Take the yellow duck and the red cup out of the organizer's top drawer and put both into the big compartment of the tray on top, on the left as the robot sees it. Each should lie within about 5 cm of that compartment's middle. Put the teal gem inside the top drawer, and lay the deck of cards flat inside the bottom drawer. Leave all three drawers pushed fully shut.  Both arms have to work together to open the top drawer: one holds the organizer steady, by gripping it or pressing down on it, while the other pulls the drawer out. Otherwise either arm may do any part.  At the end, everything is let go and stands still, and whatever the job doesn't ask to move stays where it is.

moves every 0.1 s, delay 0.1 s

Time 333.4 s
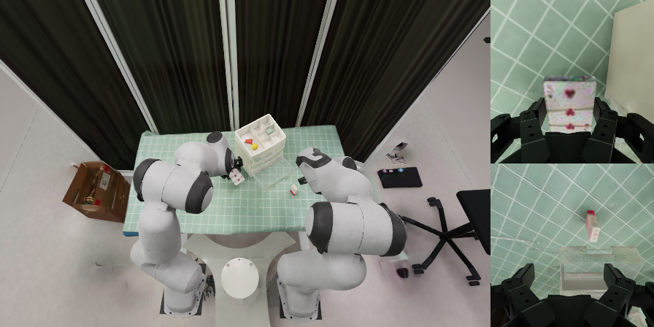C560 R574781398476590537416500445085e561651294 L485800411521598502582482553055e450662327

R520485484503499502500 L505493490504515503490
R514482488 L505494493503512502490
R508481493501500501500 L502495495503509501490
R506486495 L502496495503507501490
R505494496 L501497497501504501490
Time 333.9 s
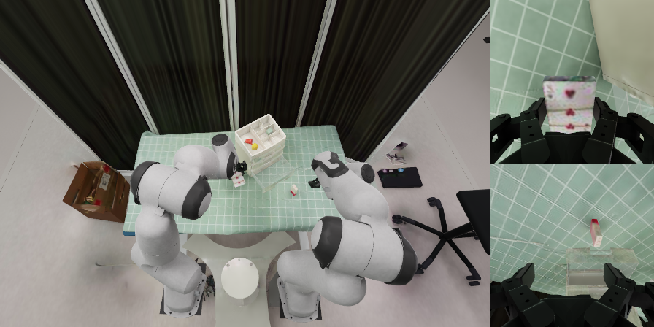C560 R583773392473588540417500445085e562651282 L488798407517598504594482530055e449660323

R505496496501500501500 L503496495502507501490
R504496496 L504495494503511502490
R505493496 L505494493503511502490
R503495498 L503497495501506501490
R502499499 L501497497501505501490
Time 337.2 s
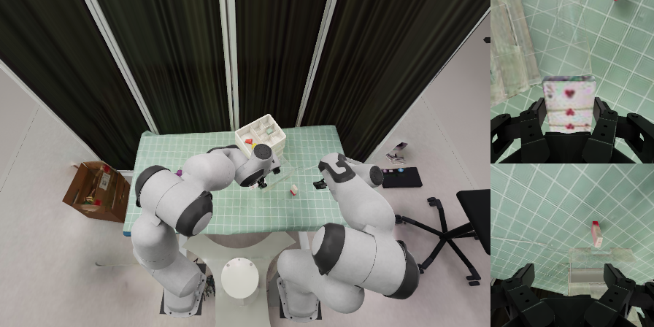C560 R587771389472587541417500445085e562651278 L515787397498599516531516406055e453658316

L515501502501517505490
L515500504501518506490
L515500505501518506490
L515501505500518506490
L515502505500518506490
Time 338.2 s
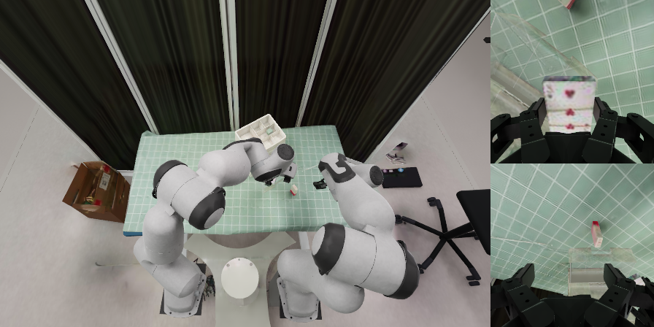C560 R587771389472587541417500445085e562651278 L528788401490597521464516408055e461663323

L512504510499518506490
L511504511499517507490
L510504512499517507490
L510504513499517507490
L508505512499517506490
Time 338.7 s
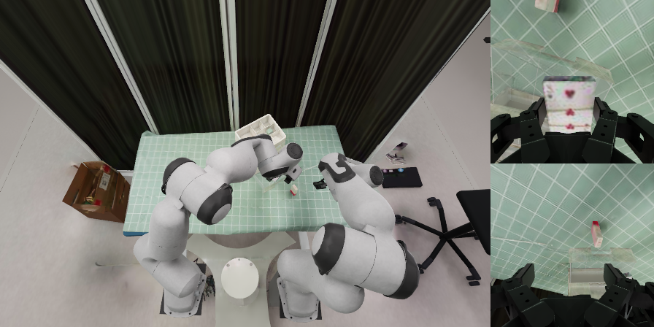C560 R587771389472587541417500445085e562651278 L533789407485596524434508426055e465667327

L505504508499510503490
L503503506499507502490
L503502506499509504490
L504503507500507503490
L504504507500504501490
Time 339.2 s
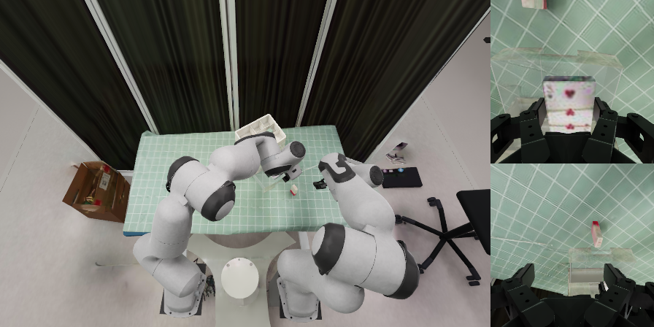C560 R587771389472587541417500445085e562651278 L535791411483595525420502440055e467670330

L503503507499503501490
L503503508499502501490
L504503507499502501490
L503503502
hold
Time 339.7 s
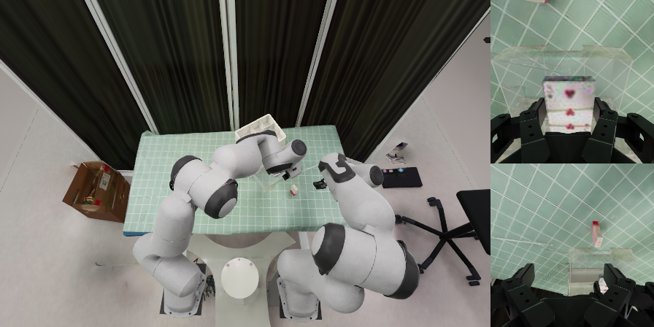C560 R587771389472587541417500445085e562651278 L536792414483595525417500444055e468673333

hold
hold
L500509501
L499518503
L499526503
L500528503
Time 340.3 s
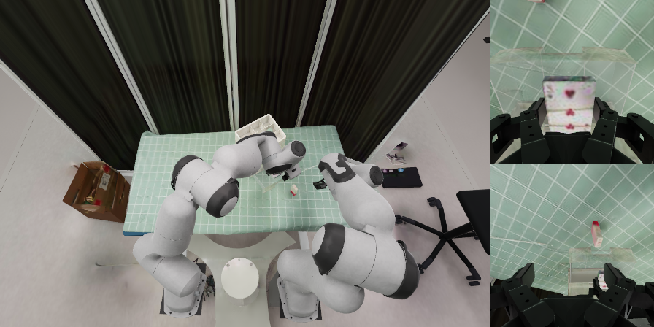C560 R587771389472587541417500445085e562651278 L535797415482595524417499444055e469675334

L502525501
L502521501
L502514501
L501510502
L501509502
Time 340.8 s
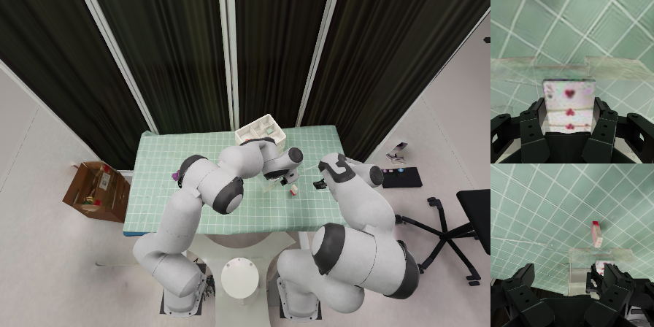C560 R587771389472587541417500445085e562651278 L535808415483595524417499444055e472680338

L501511501
L501510500
L501507501
L501507501
L501508501
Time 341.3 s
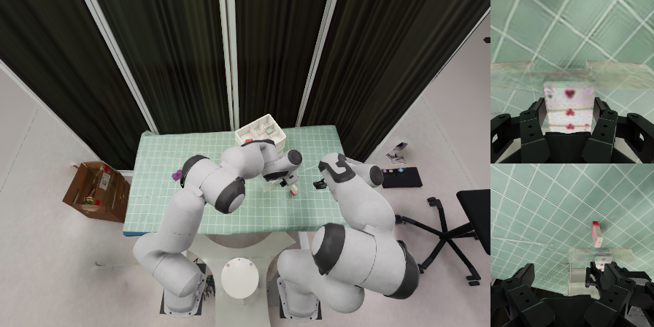C560 R587771389472587541417500445085e562651278 L535812415483595524417499444055e473682339

L501507501
L501503501501500500514
L501501501501500500511
L501501500501500500511
L501501501501500500505
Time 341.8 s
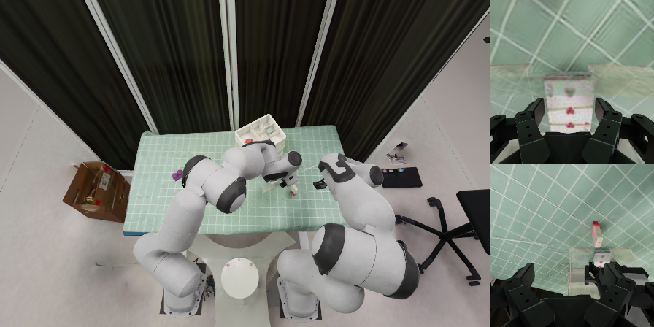C560 R587771389472587541417500445085e562651278 L535814415483595525417499444066e474683340

hold
hold
hold
hold
hold
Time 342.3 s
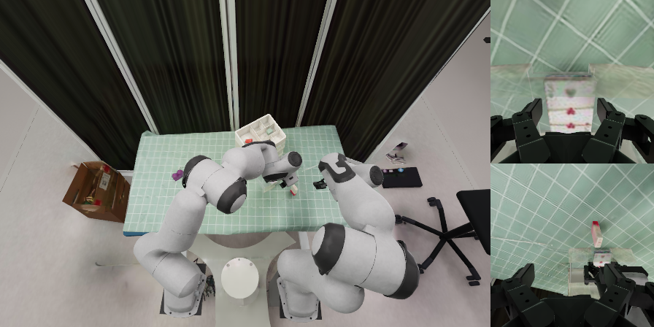C560 R587771389472587541417500445085e562651278 L536814415482595526417500444066e474683339

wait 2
L500485499
L500471499499500500500
L506459488495500498500
L513461478491500495500
L516478472491501495500
L515490472493501496500
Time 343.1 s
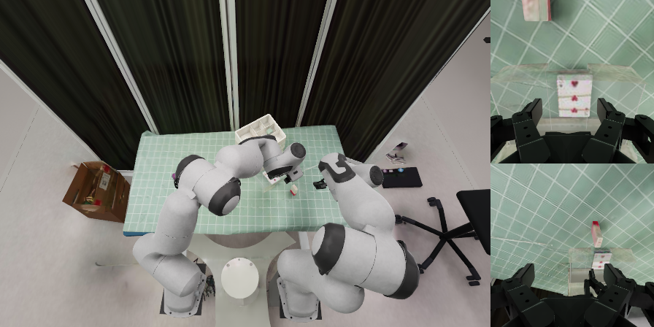C560 R587771389472587541417500445085e562651278 L540799411487597520417500444066e470676336

L512510474493500497500
L509521478493500496500
L502527490494500496500
L498526497495500496500
L489512514501500501500
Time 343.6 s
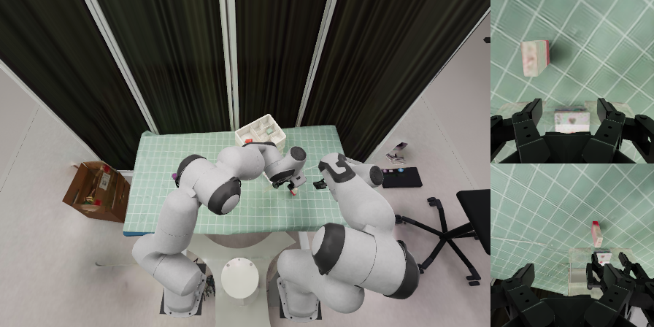C560 R587771389472587541417500445085e562651278 L545807401494599509417500444066e470678337

L484502526507500505500
L488498522508500505500
L489500520509500505500
L484503524511500507500
L488502519508500505500
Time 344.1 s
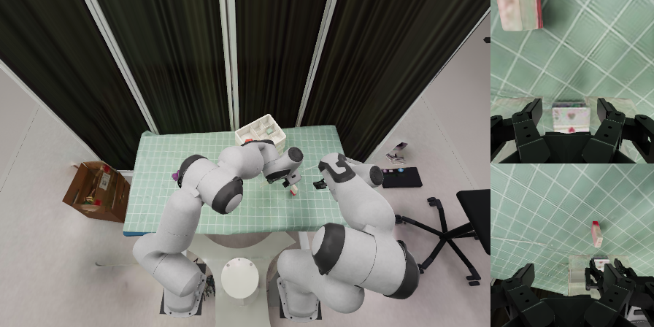C560 R587771389472587541417500445085e562651278 L538809412486597521417500444066e472680338

L491501515506500504500
L490500516507500504500
L488500520508500505500
L493501511505500503500
L495500509502500502500
